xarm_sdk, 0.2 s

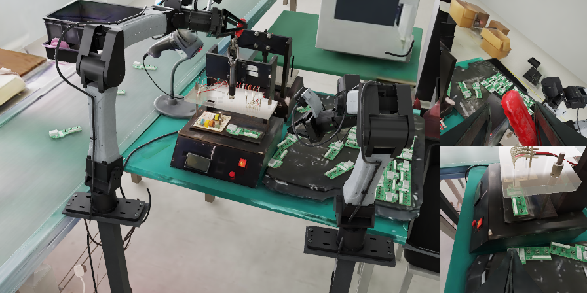R 260 -139 146, 24 83 -51, 96 -28 -1, 0. L 403 34 367, 26 -95 -17, -80 -31 52, 44. Camera -876 -176 883, 80 17 -58, 21 -98 0
right.set_servo_cartesian([260.0, -139.2, 146.4, -178.9, -59.5, 72.5])
right.set_gripper_position(0)
left.set_servo_cartesian([403.1, 33.9, 366.8, 108.2, -56.7, -0.2])
left.set_gripper_position(384)

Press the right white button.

right.set_servo_cartesian([259.8, -138.7, 147.0, -178.9, -59.5, 72.5])
left.set_servo_cartesian([421.5, 38.5, 343.6, 111.6, -53.9, 0.8])
left.set_gripper_position(377)
